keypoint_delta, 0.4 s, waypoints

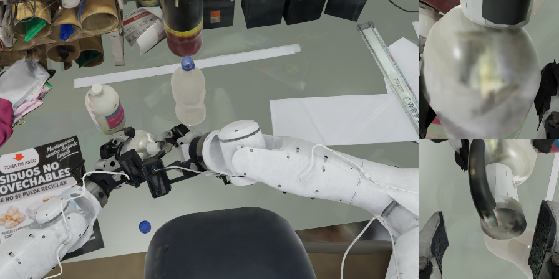R -89 1030 408, -63 72 29, -30 -57 76, 61. L -164 1104 450, 54 25 80, 50 67 -54, 76. Camera 1230, 0 92 39, 100 0 0

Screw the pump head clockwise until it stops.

R551454482489494494494488503 L501500499481471522522526478
